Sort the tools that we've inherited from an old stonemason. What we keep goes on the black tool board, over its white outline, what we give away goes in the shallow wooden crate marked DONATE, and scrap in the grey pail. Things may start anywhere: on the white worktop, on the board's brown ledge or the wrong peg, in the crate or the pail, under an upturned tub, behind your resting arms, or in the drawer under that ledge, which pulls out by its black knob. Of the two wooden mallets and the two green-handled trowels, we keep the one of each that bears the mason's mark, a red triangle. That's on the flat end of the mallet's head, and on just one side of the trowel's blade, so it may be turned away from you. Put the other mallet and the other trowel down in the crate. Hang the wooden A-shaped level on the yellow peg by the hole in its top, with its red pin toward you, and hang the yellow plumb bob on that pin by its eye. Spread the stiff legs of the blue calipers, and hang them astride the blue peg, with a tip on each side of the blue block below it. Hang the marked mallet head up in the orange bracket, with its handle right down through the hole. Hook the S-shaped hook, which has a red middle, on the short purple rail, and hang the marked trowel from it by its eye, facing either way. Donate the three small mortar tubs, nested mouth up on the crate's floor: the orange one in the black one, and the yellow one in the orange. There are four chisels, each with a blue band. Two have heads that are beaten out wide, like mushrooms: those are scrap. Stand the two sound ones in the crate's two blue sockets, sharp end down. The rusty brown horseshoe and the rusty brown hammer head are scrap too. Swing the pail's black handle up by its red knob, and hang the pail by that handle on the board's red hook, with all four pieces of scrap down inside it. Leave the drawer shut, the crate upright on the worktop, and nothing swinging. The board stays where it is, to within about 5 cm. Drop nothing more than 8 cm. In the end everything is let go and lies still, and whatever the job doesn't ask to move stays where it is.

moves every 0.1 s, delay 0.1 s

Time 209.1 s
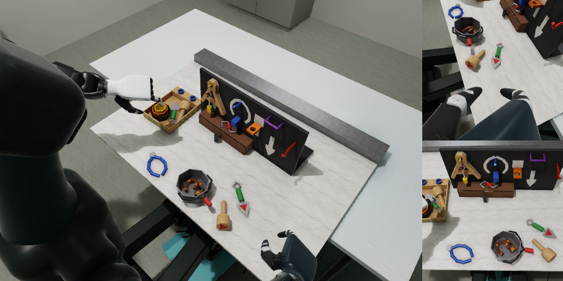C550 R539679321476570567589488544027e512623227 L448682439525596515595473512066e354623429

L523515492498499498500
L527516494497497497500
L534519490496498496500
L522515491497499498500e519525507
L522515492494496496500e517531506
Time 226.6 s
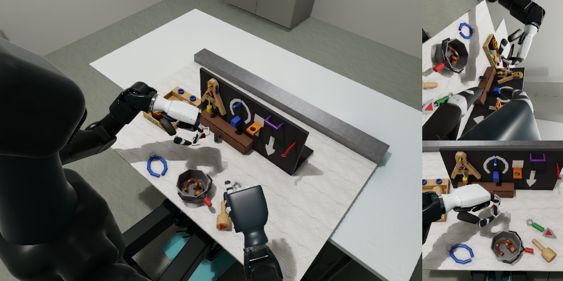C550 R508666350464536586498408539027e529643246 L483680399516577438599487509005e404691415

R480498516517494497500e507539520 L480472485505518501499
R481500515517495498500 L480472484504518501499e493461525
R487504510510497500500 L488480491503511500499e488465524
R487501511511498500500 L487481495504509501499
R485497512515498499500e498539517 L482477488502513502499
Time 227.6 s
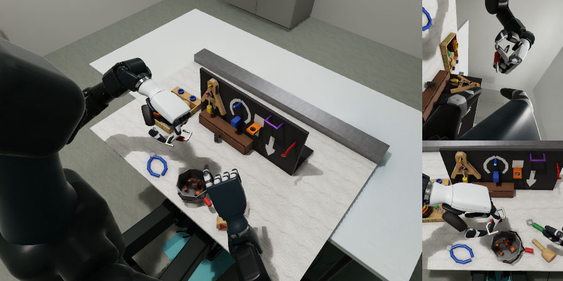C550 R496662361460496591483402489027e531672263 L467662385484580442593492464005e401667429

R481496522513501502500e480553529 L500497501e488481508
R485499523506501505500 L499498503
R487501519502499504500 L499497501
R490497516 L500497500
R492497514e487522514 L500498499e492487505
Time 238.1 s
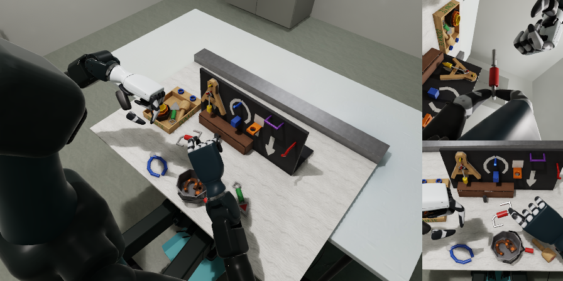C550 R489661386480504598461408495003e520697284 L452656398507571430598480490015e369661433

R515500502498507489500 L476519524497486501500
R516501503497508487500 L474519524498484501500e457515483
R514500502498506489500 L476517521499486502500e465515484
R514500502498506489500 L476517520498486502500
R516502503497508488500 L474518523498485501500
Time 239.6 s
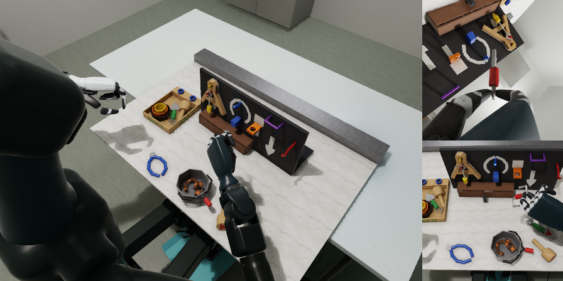C550 R510666391522517596422444528003e529683280 L423672428551569448581483556015e325667410

R515500502498507490500 L477516516500487503500
R518501503497509487500 L474515519501485503500
R514501503497507491500 L478513515500488503500
R516500503498507490500 L481513511500490502500
R521502504497509487500 L482512511501490502500
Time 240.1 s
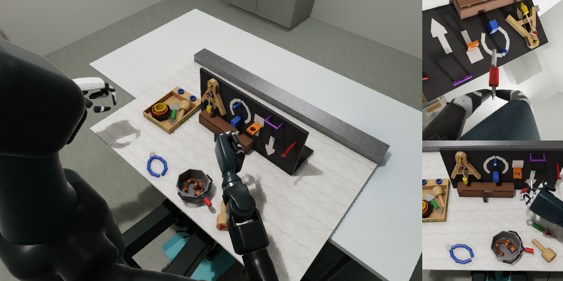C550 R517667392537516591418460541003e530680281 L413677436558571461568484572015e317667402

R524504505496511486500 L487509507500493501500
R524502506496511485500 L494506502
R523502507497511485500 L498503500
R523501508497512485500 L498502500
R521501509497511487500e505487513 L499502500
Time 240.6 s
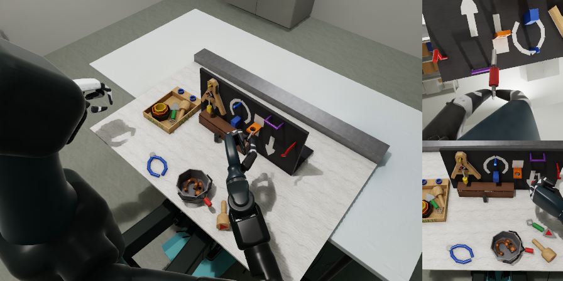C550 R530670394558510581421485559003e532677284 L409679439561571465562484577015e315669399

R517500510498509489500e505485514 L499502500
R509496507499505493500
R508493508501503495500
R508495509500502496500
R507499508
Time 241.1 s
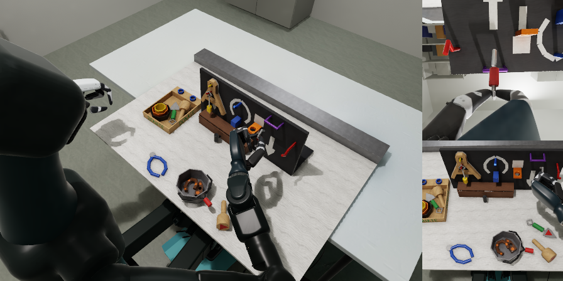C550 R537671397568504573427498569003e533673288 L409679439561572465562485577015e315669399

R504498507e503489507
R503498508e503489506
R505496507
R506494507
R504497507
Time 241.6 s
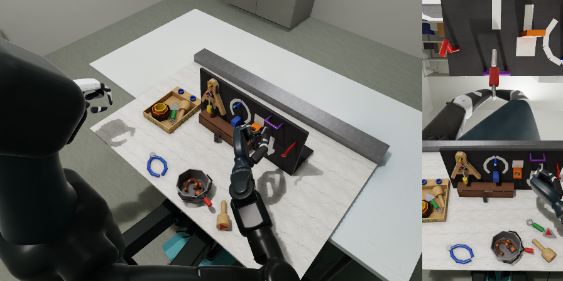C550 R540672400570503572428500570003e534670291 L409679439561572466562485577015e315669399

R504498507
R501498506
R499498504
R497498502e501495502
R497499502e501495501
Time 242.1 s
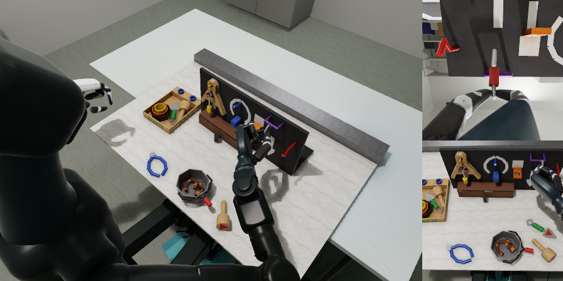C550 R542671402570503572428500570003e534670292 L409679439561572466562485577015e315669399

R499498501
R501497500
hold
hold
hold
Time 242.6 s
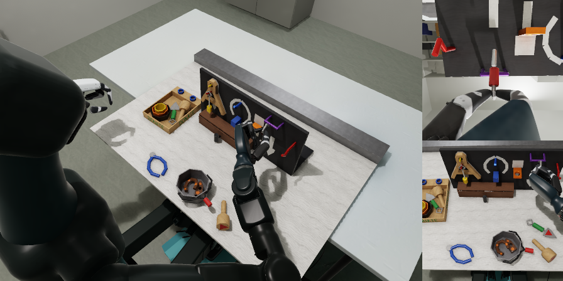C550 R540671402569503573427499569003e534669293 L409679439561572466562485577015e315669399

hold
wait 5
R500499503
R500498505
R503499507
R504500508
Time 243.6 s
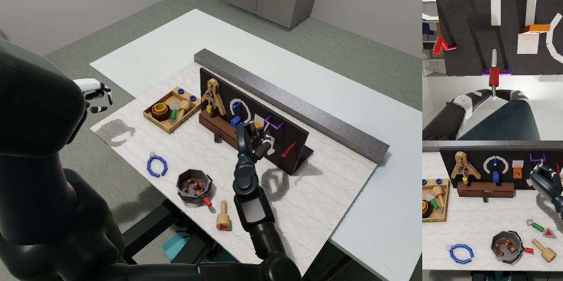C550 R542670403570503572428499570003e534668293 L409679439561572466562485577015e315669399

R504501510
R503500510
R502502509
R500505507
R500507506
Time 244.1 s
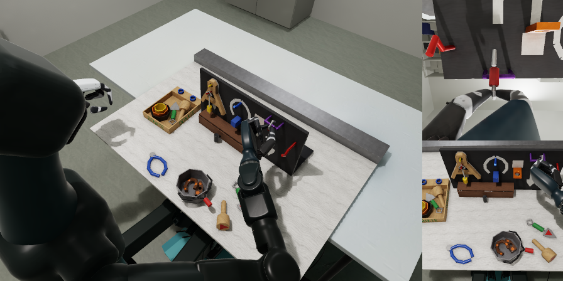C550 R546671406570503571429499570003e534668295 L409679439561572466562485577015e315669399

R499509506
R499507504
R499506504
R499507505
R499505504
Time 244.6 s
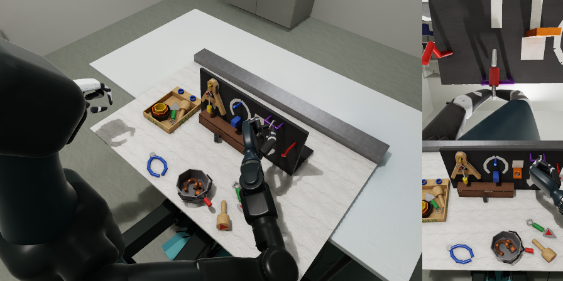C550 R547673407569503572428499569003e533669297 L409679439561572466562485577015e315669399

R499505503
R499506503
R499505503
R498504502
R497503501
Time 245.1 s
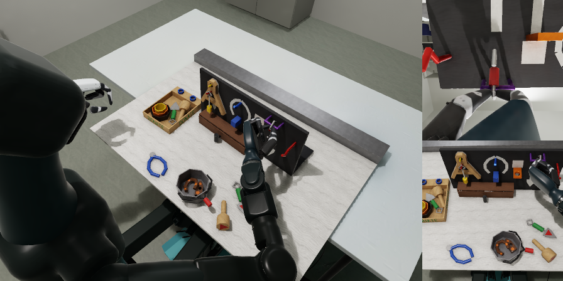C550 R548674408570503572428499570003e533670298 L409679439561572466562485577015e315669399

R497502501
R497502501
R497502501
R498502501
hold
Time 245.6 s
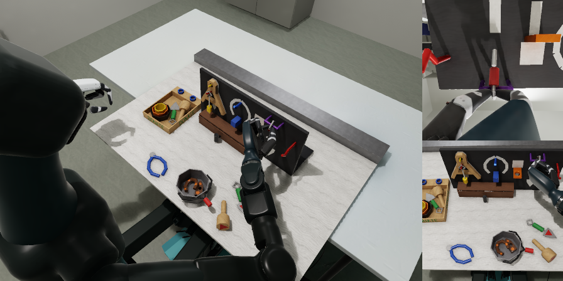C550 R547675409569503572428499569003e533670298 L409679439561572466562485577015e315669399

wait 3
R500502499
R499503499
R499503499
R500502500
R500501500500500499514
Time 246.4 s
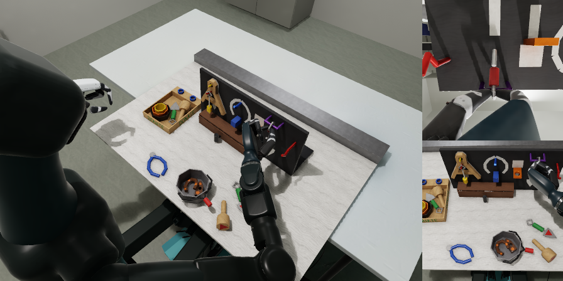C550 R547676409569503572428499569003e532671298 L409679439561572466562485577015e315669399

R500500500500500499513
R500500500500500500508
hold
hold
hold
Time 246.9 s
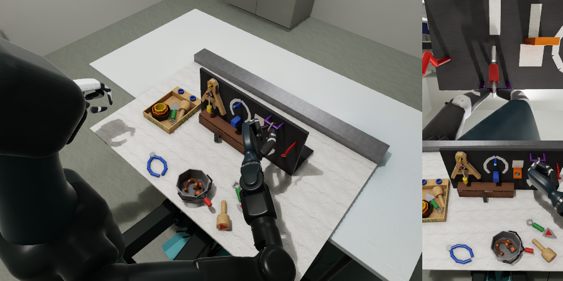C550 R547675409569502572428500569008e532671298 L409679439561572466562485577015e315669399

R500500500500500500515
R500500500500500500515
R500500500500500500510
R500500500500500500505
hold
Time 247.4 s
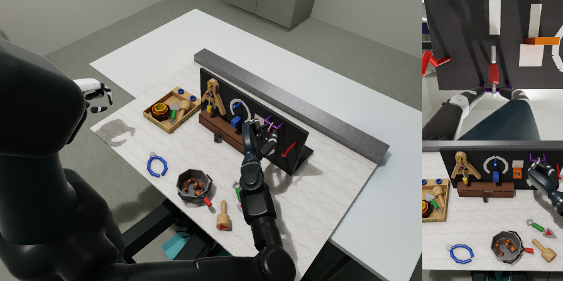C550 R547675409569502572428500569020e532671298 L409679439561572466562485577015e315669399

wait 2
R494500493
R489500488
R486502486
R495504489
R496504491
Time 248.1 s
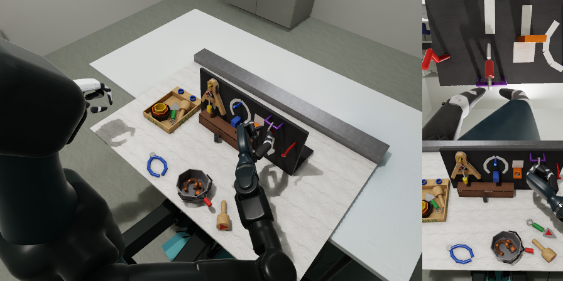C550 R542675406568502573427498568020e533671296 L409679439561572466562485577015e315669399

R497503491
R495502491
R496502492
R496502492
R496502492
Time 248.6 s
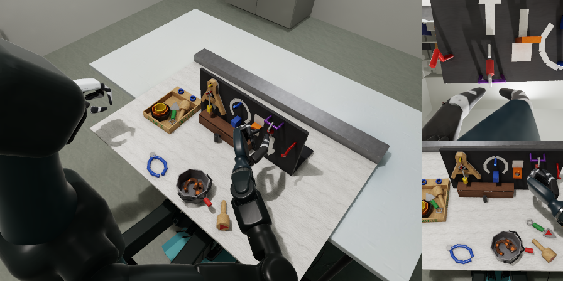C550 R539675403568502573427498568020e533672293 L409679439561572466562485577015e315669399

R497502493
R499502495
R501502497
R502502498
R502502498
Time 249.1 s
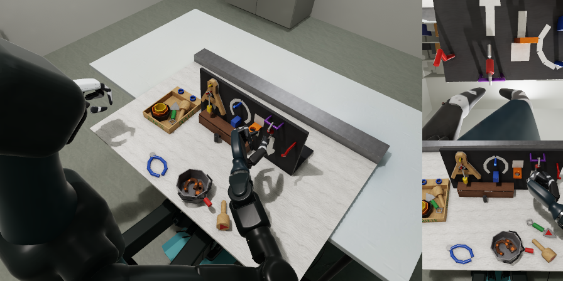C550 R538675401568502573427499568020e533672292 L409679439561572466562485577015e315669399

R502502498
R502502498
R501501499
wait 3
R501499491501500505500 L511505492499504497509
R502499483502501509500 L523510484498507494509
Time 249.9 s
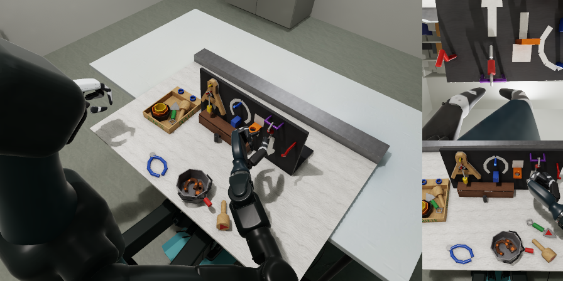C550 R538676401568503573427499568020e533672291 L409680439561571465562484577016e316669399

R504498477503501512500 L531513479497509492506
R504499483503501508500 L522507485498507494500
R504499482503501508500 L523506485499507495509
R503500478503501510500 L527508484499507495509
R504498473503501512500 L532511479498509493507
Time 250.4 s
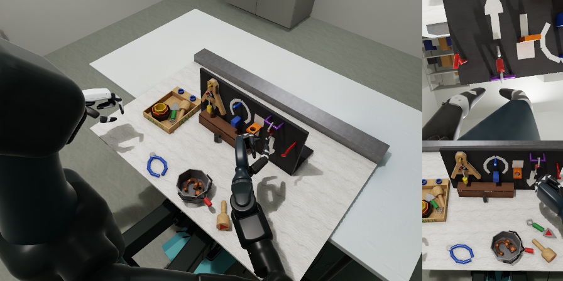C550 R539675393568510573429485569020e533672283 L419685431562565456569482570024e321678400

R505500480502502508500 L523506485499507495500
R505499478502502508500 L523506486498507496510
R504499474503501510500 L526509485499507496509
R505497469503502511500 L532511480498509496506
R505501477501501508500 L523507485498506497500
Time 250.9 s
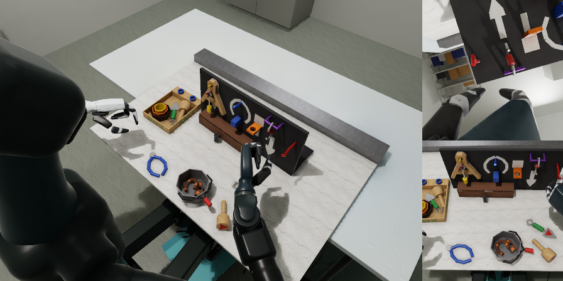C550 R540674382567518572434470569020e533672273 L431690423560559446576478561031e330688402

R504500475502501508500 L523506486499506497510
R504498469503502510500 L526510484500507498510
R504497463503502511500 L532512479499509498507
R504500473501502507500e491502473 L523507485499506498500
R505501473500502506500e490502472 L523506486500506499510
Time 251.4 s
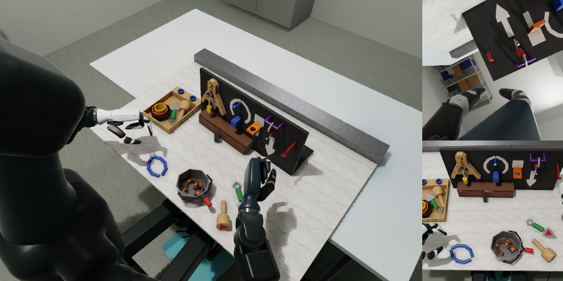C550 R542672369566525571441458569020e531668260 L443695415556556439581477553037e341695404

R503503468500502509500 L526510483501507500510
R502504462500502510500 L531511479500508500507
R504500472500502505500 L522507484500506499505
R504501472499503504500e488496473 L523507485501506500510e521504507
R504499468500503506500e485494470 L526510484502506501510e525503509
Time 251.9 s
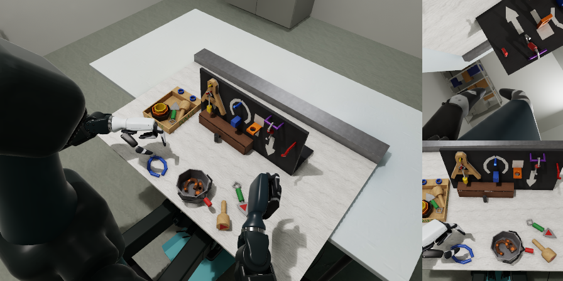C550 R543671356565531569449451570020e527665246 L454700407550556434586477545045e351701405

R502503462499503508500 L532511480502508501507
R503507472497503506500 L523506485501506500500
R503503472497503504500e486488476 L523505485501505501509
R503499469498504504500e484485473 L526508483503506502509
R502504463496505506500 L532510478503507503507
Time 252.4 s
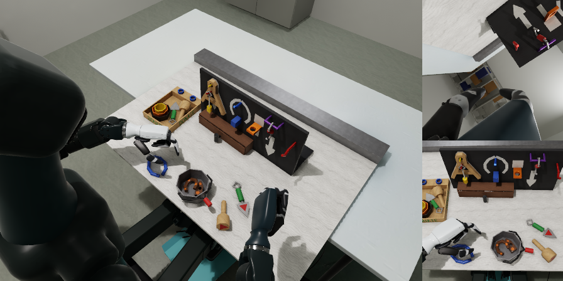C550 R545668343566536567456446572020e521660235 L465704400543559431590477536053e362703407

R501509473496503505500 L523506484502505502505
R501505478496502503500e488485483 L523504484502505502508e525497507
R502503479496503503500e487488484 L526506482504505503507e529496508
R501505477496503504500 L532506478505506503506
R499509483496502504500 L523501483503505501500
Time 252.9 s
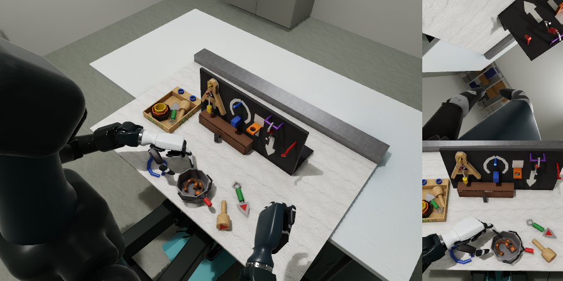C550 R546667331567541562463446576020e515652226 L476709391534564431594480527058e375704409

R499507491497501502500e493503493 L521500481504505502500
R499505497e494518495 L523502478506506503500
R500502498 L528500471506508503500
R500502499 L520498479504506501500
Re496520498 L520496480505505500500
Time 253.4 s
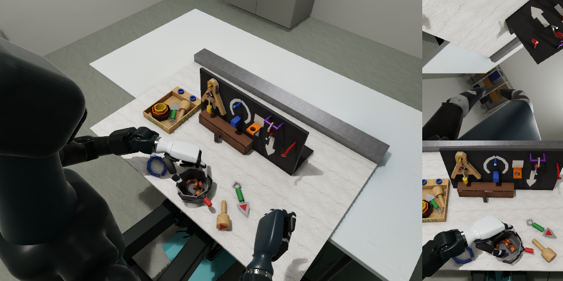C550 R545669328567545560464449578020e512651223 L487710381525570433597482517059e389703408

Re495523499 L522496477507505500500
L526494469508506500500
L519494476506505499500
L518496476506505499500
Re497513500 L520501475508504500500
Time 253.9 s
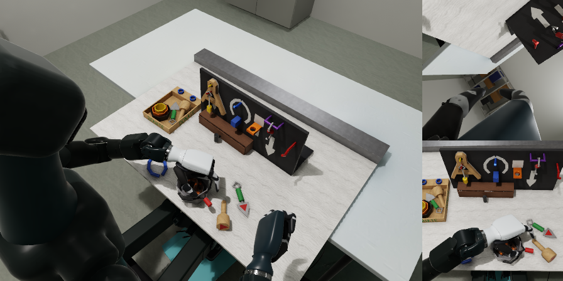C550 R545670328567545559465448578020e511656222 L496708370521576439598480508059e402702406

Re497513500 L523501468509505500500
L516499475506504499500
L514502479507503499500
L513506482508502500500
L513506479508502500500
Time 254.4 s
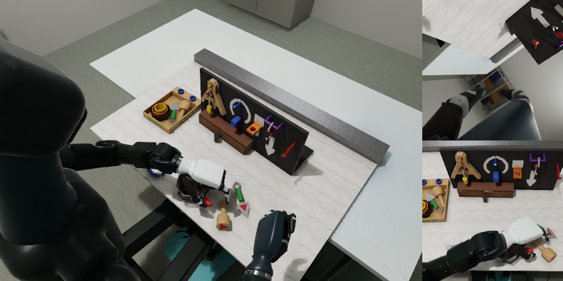C550 R545670328566545559465448578020e510659222 L504710360519583448598478500059e413700402

L511504481507502500500
L507503487504502500500
L505505493
L504508497502500500500
L503509498
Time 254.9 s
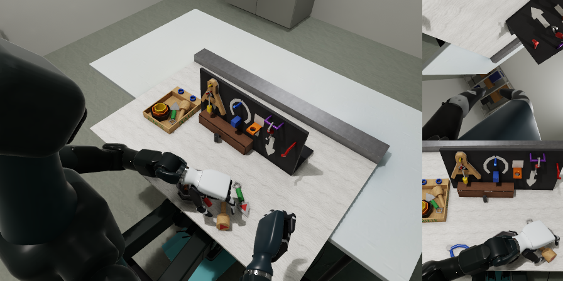C550 R545670328567545559465448578020e510659222 L508712353518587454598478497059e418700398

L502508496
L502508497501500501500
L501509497
L501508497502500500500
L501506498
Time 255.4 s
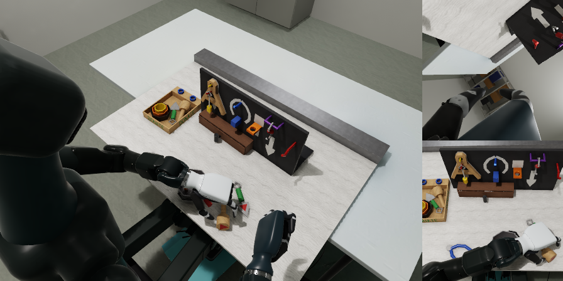C550 R545670328567545559465448578020e510659222 L509715352518588456598478496059e419700397

L500503499
hold
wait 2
L501508499
L501515497
L500519495
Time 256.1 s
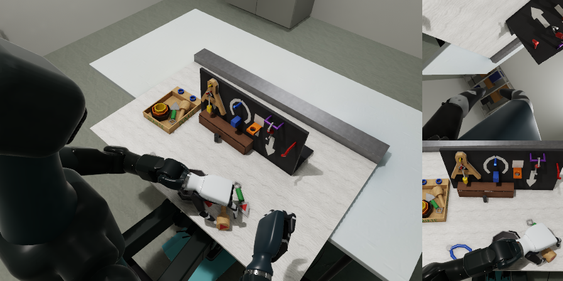C550 R545670328567545559465448578020e510659222 L509717352519588457597478496059e419701396

L499517494
L499512496
L500508497
L500504498
L500502499
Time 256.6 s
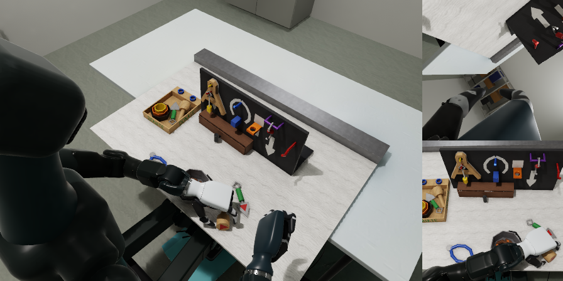C550 R545670328567545559465448578021e510659222 L509723350518588457598478496059e418703394

L500501499500501500460
L500501499500501500460
L500500500500500500460
L500500500500500501462
L500500500500500501462
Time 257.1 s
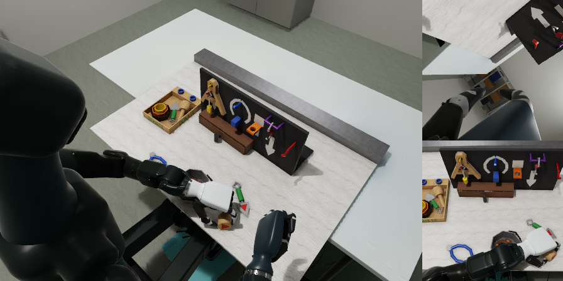C550 R545670328567545559465448578021e510659222 L509723350518588457598478496042e418703394

L500500499500500500462
L500489500
L500478500
L500470500
L502464501
L502476501
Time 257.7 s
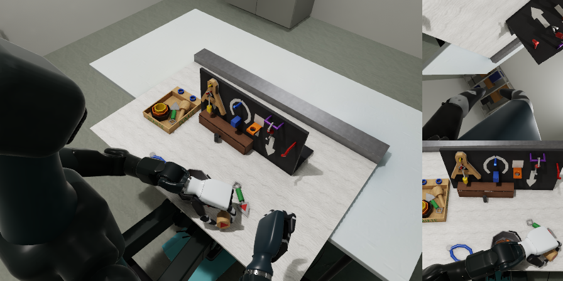C550 R545670328567545559465448578021e510659222 L508717350516589457598480496042e419702394

L503487501
L501497501
L501498501
L501498501
L500498501
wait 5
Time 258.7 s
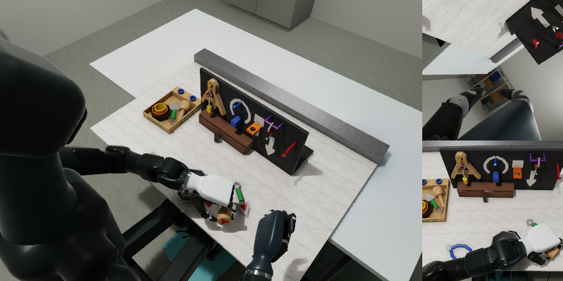C550 R545670328567545559465448578021e510659222 L509713350517589457598479495042e420700396

hold
L504492509493497497490
L508485518487494493490
L510482527485491491490
L507487528485490493490
L507487527485490492490
L507486526485490492490
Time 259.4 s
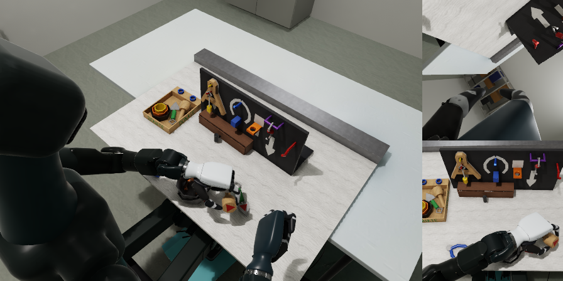C550 R545670328567545559465448578021e510659222 L513704358533575442594468511042e416703396

L507487526485490492490
L507486526485490492490
L507486525485490492490
L507485524485490491490
L507484523485490491490
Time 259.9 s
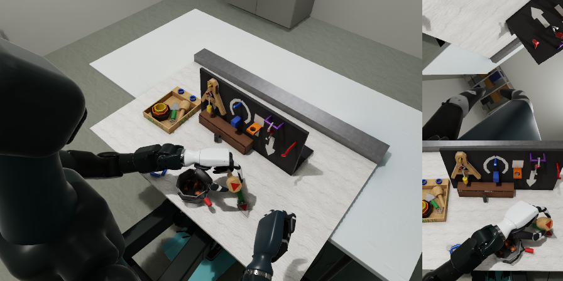C550 R545670328567545559465448578021e510659222 L517695370553553433585460536042e412707393

L507484523485489491490
L507484523485489491490
L507484522485489491490
L507485523485489492490
L508485524485489492490
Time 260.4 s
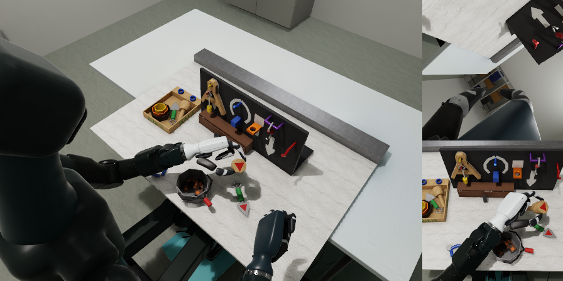C550 R545670328567545559465448578021e510659222 L520686381571526435570459559042e413710386

L508484524486489491490
L508483524486488491490
L508484523486488492490
L508483522486488492490
L508483523486488492490
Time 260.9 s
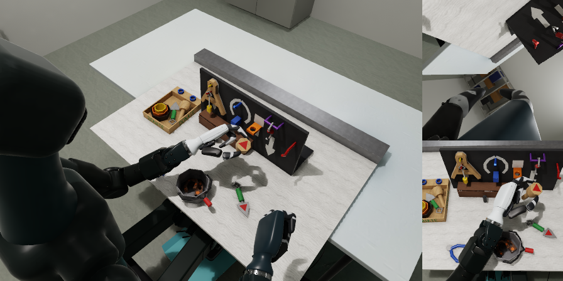C550 R545670328567545559465448578021e510659222 L524677393585501447550466580042e419710379

L509482523486487492490e517492490
L510480523487487492490e519489492
L510480522489487493490
L511480521488487494490
L511482522488486495490
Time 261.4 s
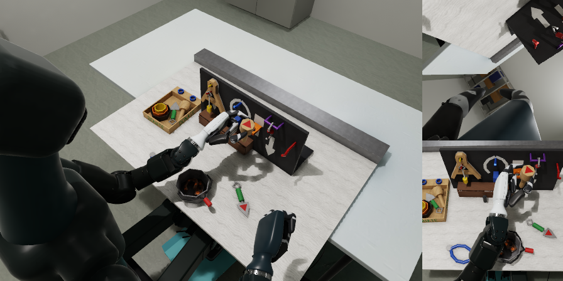C550 R545670328567545559465448578021e510659222 L528669406593480470526482595042e427707373

L512484520489487496490
L511487517490488497490e522480497
L508491509493493499490e514486503
L508495506497495500490
L508499508498496500490
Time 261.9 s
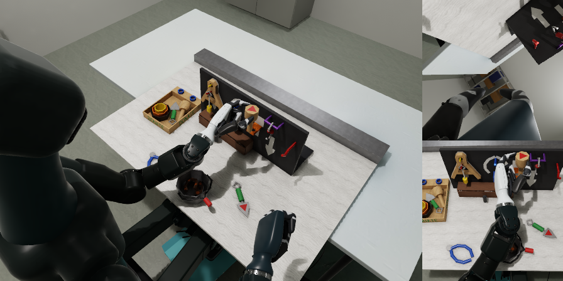C550 R545670328567545559465448578021e510659222 L532664415596473493507498600042e436699370

L507501505498498501490
L505501504
L505502503
L505505504e500496512
L505504505e499496514
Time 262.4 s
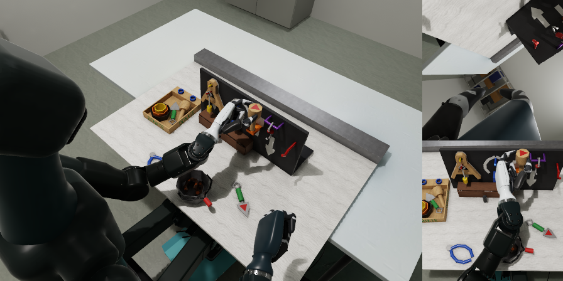C550 R545670328567545559465448578021e510659222 L535665417596474496504501600042e439696371

L504503506
L504502505
L503501502
hold
Le499499506
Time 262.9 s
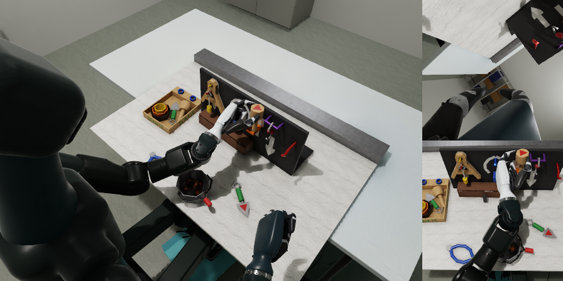C550 R545670328567545559465448578021e510659222 L537667419597474496504501600042e439695374

Le499499506
hold
hold
hold
hold
L498501502
